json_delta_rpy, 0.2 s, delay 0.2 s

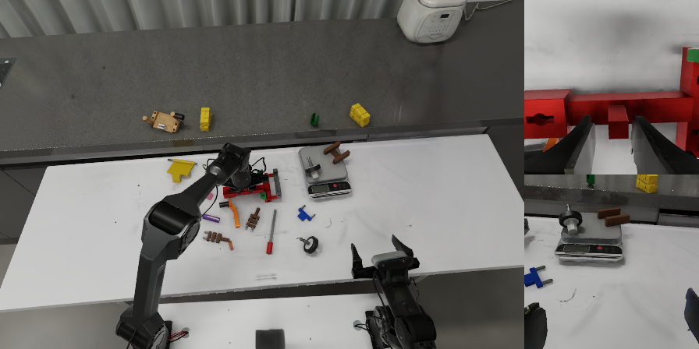R 177 -280 127, 94 8 -33, 11 -99 8, 99. L 409 57 37, 12 -5 -99, -1 -100 5, 25. Camera -98 10 933, 53 -1 -85, -5 -100 -2

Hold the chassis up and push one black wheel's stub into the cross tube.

{"left": {"position": {"x": -0.5, "y": -0.1, "z": -0.2}, "grip": 0.27}}
